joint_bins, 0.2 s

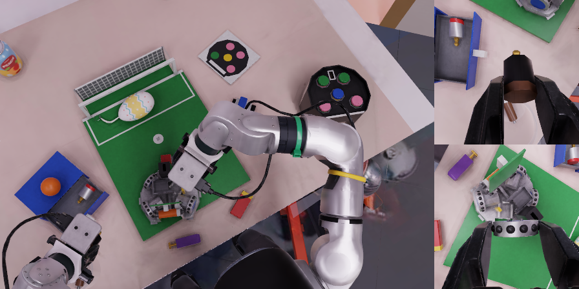R joints -107 -56 76 -1 41 25 70, 288 -10 183, 0 49 -87, 88 42 24, 41. L joints -50 98 -26 -19 -43 53 -64, 267 219 150, 29 -33 -90, -87 -49 -10, 24. Camera 93 36 915, 27 -17 -95, -52 -85 0

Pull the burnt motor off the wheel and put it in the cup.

128 128 128 128 128 128 128 0 127 130 123 135 137 135 119 0
